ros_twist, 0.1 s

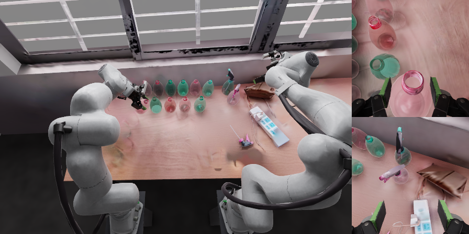R 634 -475 318, 44 20 -87, 41 -91 0, 88. L 570 205 176, -10 -53 -84, -99 13 4, 67. Camera -107 8 1219, 49 1 -87, -1 -100 -2

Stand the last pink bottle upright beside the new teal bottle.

right_twist: {linear: {x: 0.000, y: 0.000, z: 0.000}, angular: {x: 0.00, y: 0.00, z: 0.00}}
right_gripper: {position: 0.088}
left_twist: {linear: {x: 0.081, y: 0.070, z: -0.076}, angular: {x: -0.83, y: 0.10, z: 0.00}}
left_gripper: {position: 0.028}
